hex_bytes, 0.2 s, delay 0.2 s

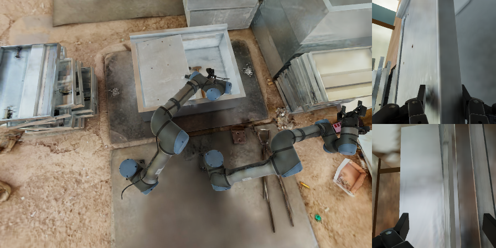R 1068 921 449, 33 -6 94, -8 99 9, 88. L 73 1091 703, -82 36 45, 46 87 14, 42. Camera 1374, 5 95 31, 100 -5 0

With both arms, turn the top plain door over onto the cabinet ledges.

8037FF7F98008008000027D286B82A7F4820810FD5
